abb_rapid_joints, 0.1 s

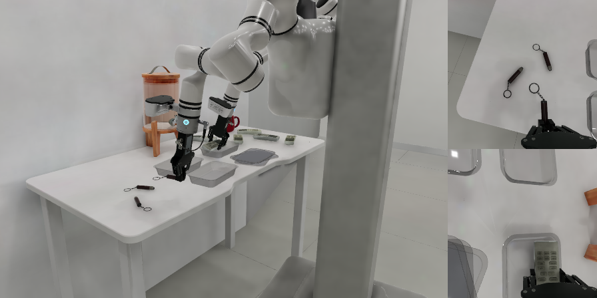R joints 60 98 -155 -75 44 57 -9, 404 -116 40, 36 0 -93, 93 -1 36, 43. L joints 8 -86 107 121 -38 -85 -37, 206 332 79, 17 2 -98, 16 -99 1, 11. Camera -394 1014 425, 53 -80 -28, -83 -56 0
T_ROB_R: MoveAbsJ [60.2,97.9,-155.3,-74.7,44.4,57.2,-9.4], vmax, fine, tool0;
T_ROB_R: g_MoveTo 43.2;
T_ROB_L: MoveAbsJ [8.4,-85.6,106.9,120.9,-38.1,-84.8,-37.4], vmax, fine, tool0;
T_ROB_L: g_MoveTo 11.0;

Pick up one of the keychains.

T_ROB_R: MoveAbsJ [59.5,99.1,-156.0,-72.9,43.5,56.1,-9.5], vmax, fine, tool0;
T_ROB_R: g_MoveTo 32.6;
T_ROB_L: MoveAbsJ [8.1,-85.1,106.5,121.6,-38.6,-85.5,-37.6], vmax, fine, tool0;
T_ROB_L: g_MoveTo 0.0;
